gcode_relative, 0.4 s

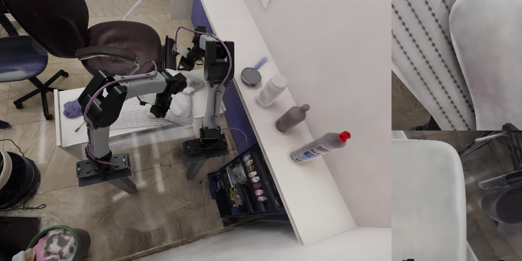R 438 -198 71, 25 50 -83, 88 -47 -2, 35. L 182 -42 68, 4 14 -99, 85 -53 -4, 34. Camera -253 6 881, 35 -22 -91, -25 -96 13

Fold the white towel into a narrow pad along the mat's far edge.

T1 G91 G1 X-0.7 Y0.4 Z-13.3 A-2.1 B1.0 C-0.1 S34.3
T2 G91 G1 X-2.2 Y-4.9 Z-15.3 A-0.6 B0.6 C0.0 S34.1
